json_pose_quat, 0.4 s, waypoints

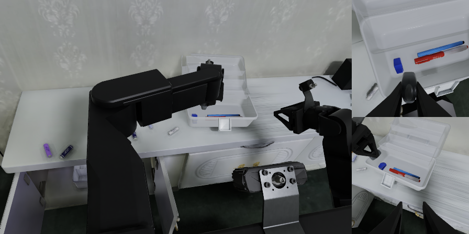R 507 -286 516, 77 28 -57, 34 -94 0, 29. L 642 -97 440, 26 -19 -95, -33 -94 9, 19. Base. Camera 81 193 1022, 64 -22 -73, -20 -97 12
{"right": {"position": [0.507, -0.286, 0.516], "rotation": [0.079, -0.873, -0.153, -0.456], "gripper": 0.029}, "left": {"position": [0.642, -0.097, 0.440], "rotation": [0.072, 0.974, -0.158, 0.147], "gripper": 0.019}, "base": [0.000, 0.000, 0.000]}

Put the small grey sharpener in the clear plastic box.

{"right": {"position": [0.507, -0.287, 0.516], "rotation": [0.080, -0.875, -0.146, -0.455], "gripper": 0.030}, "left": {"position": [0.655, -0.113, 0.382], "rotation": [0.073, 0.976, -0.147, 0.140], "gripper": 0.000}, "base": [0.000, 0.000, -0.001]}
